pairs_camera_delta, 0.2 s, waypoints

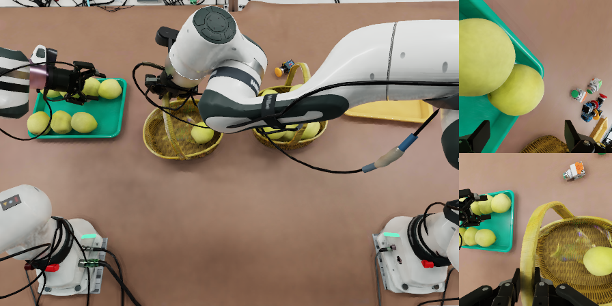R -175 -157 765, -43 14 89, 90 10 42, 20. L -451 -230 994, 69 3 72, 48 -76 -44, 89. Camera 938, -1 -35 -94

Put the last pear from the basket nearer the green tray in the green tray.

R: position x=+3 y=+4 z=+5 rotation rx=-0.5 ry=+0.7 rz=-1.2 grip=-20 | L: position x=+10 y=+16 z=-29 rotation rx=+8.6 ry=+2.4 rz=+10.9
